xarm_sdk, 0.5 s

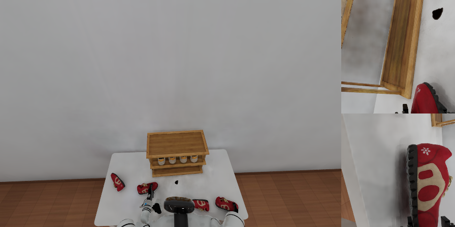R 163 -444 47, 83 -24 -50, 49 -10 87, 50. L 345 178 49, 88 -13 -45, -46 -17 -87, 52. Camera -85 46 1366, 70 -4 -72, -6 -100 -1
right.set_servo_cartesian([163.0, -444.4, 47.2, 119.9, 2.1, 75.1])
right.set_gripper_position(688)
left.set_servo_cartesian([344.5, 178.5, 49.1, -117.3, -12.0, -92.2])
left.set_gripper_position(711)

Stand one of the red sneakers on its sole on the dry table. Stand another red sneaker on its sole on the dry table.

right.set_servo_cartesian([129.6, -435.8, 50.3, 120.3, 2.0, 75.2])
right.set_gripper_position(846)
left.set_servo_cartesian([310.5, 170.2, 52.4, -117.8, -11.8, -92.2])
left.set_gripper_position(848)
